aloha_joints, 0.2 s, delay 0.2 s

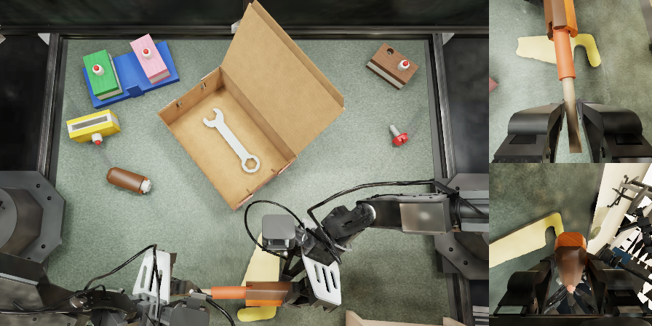R joints -3 4 40 77 40 -50, -117 -66 106, -61 50 -62, -71 -1 70, 36. L joints -24 -4 36 18 31 -27, -118 93 113, -6 -51 -86, -99 13 -1, 10. Camera -1 2 712, 18 1 -98, 1 -100 0
[-0.412, -0.069, 0.632, 0.314, 0.544, -0.477, 0.18, -0.054, 0.075, 0.705, 1.344, 0.698, -0.879, 0.62]

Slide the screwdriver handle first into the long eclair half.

[-0.400, -0.046, 0.609, 0.303, 0.547, -0.458, 0.00, -0.054, 0.075, 0.705, 1.342, 0.697, -0.879, 0.00]
